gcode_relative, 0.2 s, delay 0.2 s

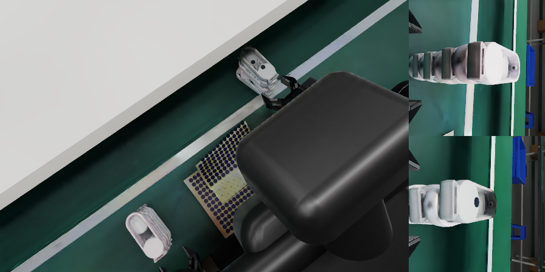R 252 -252 89, 89 8 -44, 9 -100 -1, 79. L 17 303 88, 88 8 -48, 8 -100 -1, 80. Camera 134 105 945, 14 -10 -99, -59 -80 0

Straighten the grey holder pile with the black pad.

T1 G91 G1 X12.2 Y1.1 Z4.5 A-0.1 B-0.1 C0.2 S78.7
T2 G91 G1 X0.0 Y0.0 Z0.0 A0.0 B0.0 C0.0 S79.9
